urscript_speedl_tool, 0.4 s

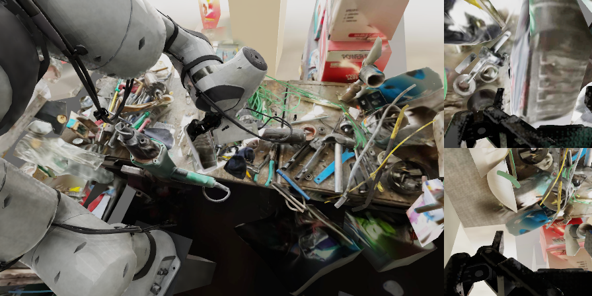R 431 307 162, 15 87 46, -94 -1 33, 88. L -157 624 391, -52 85 -1, -77 -48 -42, 88. Camera 700, -13 87 48, 99 15 0

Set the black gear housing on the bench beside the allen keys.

speedl(in_tool([0.000, 0.000, 0.000, 0.00, 0.00, 0.00]), a=5) # right
rq_move(0) # right
speedl(in_tool([-0.024, -0.017, -0.185, 0.00, 0.00, 0.00]), a=5) # left
rq_move(0) # left
